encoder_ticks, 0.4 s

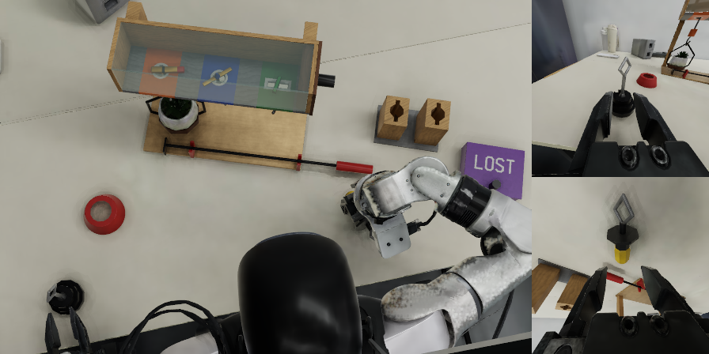R joints -54 -71 42 -25 -31 -53 74, 220 -144 63, 22 7 -97, -30 95 0, 46. L joints 47 32 5 6 -57 -54 -23, 108 335 61, 98 18 -9, 18 -98 2, 26. Camera -5 42 1085, 27 -4 -96, -16 -99 0
1436,1240,2527,1766,1696,1444,2892,46,2587,2415,2104,2112,1403,1431,1788,26

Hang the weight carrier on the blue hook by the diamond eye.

1436,1240,2527,1766,1696,1444,2892,45,2549,2443,2105,2109,1421,1467,1827,24
